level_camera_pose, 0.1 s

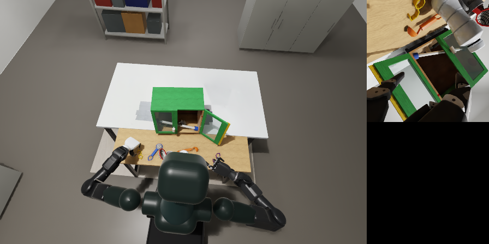R 194 1118 357, -49 33 80, -79 -56 -25, 81, tips 23 47 203, 20 144 199, 3 69 135, -20 76 137, -43 84 138. L -295 1244 461, 16 99 -6, 37 0 93, 46, tips 5 79 186, 9 146 182, 20 97 133, 42 104 129, 65 111 125. Camera 1277, 2 87 49, 100 -2 0
R548780339451533580421444475081t500500500i500500500m500500500r500500500l500500500 L426811365516599494537500593046t500500500i500500500m500500500r500500500l500500500

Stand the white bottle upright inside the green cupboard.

R542781340446523581421452461087t500501500i500499500 L426811365516599493537500593043t500499500i500501500
